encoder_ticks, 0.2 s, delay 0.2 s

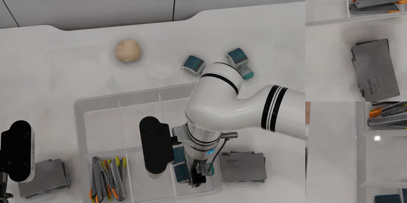R joints 80 102 31 55 91 -74 -216, 290 -37 95, -17 5 -98, 98 7 -17, 37. L joints -49 -59 157 82 -91 -53 58, 311 335 96, 1 1 -100, -100 2 -1, 62. Camera 162 54 939, 32 -3 -95, -10 -99 0
2959,3213,2406,2677,3088,1203,-407,37,1496,1372,3834,2982,1014,1441,2710,62

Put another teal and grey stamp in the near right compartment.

2926,3299,2382,2556,3066,1255,-475,21,1496,1372,3834,2982,1014,1441,2710,63
